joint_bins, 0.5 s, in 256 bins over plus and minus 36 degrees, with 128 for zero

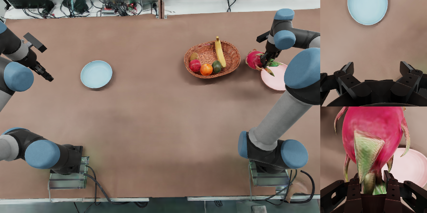R joints -195 -70 104 -111 -102 -43, 518 -582 109, -27 -15 -95, 49 -87 0, 35. L joints -203 -117 116 -90 -90 17, 333 530 341, 2 0 -100, -64 -77 -2, 85. Camera -101 4 1053, 36 3 -93, 0 -100 -3

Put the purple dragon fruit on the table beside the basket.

128 129 129 126 128 128 0 128 128 128 128 128 128 255
